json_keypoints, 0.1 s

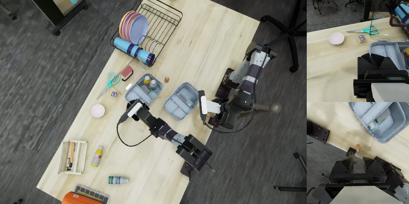R 27 -18 147, 17 10 -98, 51 -86 1, 36. L 458 130 93, 82 -24 -51, -28 -96 0, 4. Camera 239 257 1244, 9 -16 -98, -90 -45 -1
{"right": {"points": [6.4, -29.4, 264.5, 13.3, 6.1, 146.7, 41.4, -41.8, 147.0]}, "left": {"points": [358.8, 158.7, 154.4, 454.3, 118.4, 92.8, 460.9, 141.2, 92.7]}}

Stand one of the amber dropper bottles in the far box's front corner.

{"right": {"points": [6.8, -28.5, 258.9, 9.8, 16.1, 141.8, 46.1, -46.1, 141.2]}, "left": {"points": [358.8, 158.7, 154.5, 454.8, 120.2, 92.8, 460.4, 139.4, 92.7]}}
